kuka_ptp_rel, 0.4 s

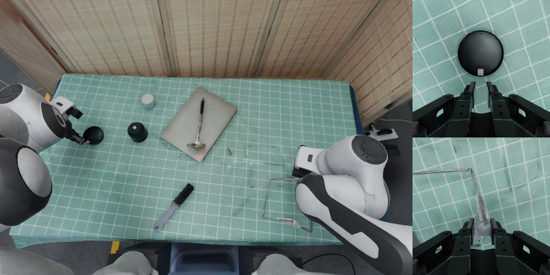R joints 13 -22 -33 -169 -22 148 -114, 313 -329 130, 0 0 -100, 94 -35 0, 22. L joints 10 20 18 -131 -12 149 22, 463 505 71, 0 -1 -100, -49 -87 1, 17. Camera 164 6 885, 36 0 -93, 2 -100 1

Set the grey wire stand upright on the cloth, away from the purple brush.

R: PTP_REL {A1 0.33, A2 3.88, A3 -5.28, A4 0.78, A5 -1.03, A6 3.43, A7 -8.89}
R: GRIP(0.2)
L: PTP_REL {A1 0.11, A2 0.21, A3 -0.04, A4 0.06, A5 -0.15, A6 0.15, A7 0.20}
L: GRIP(17.3)
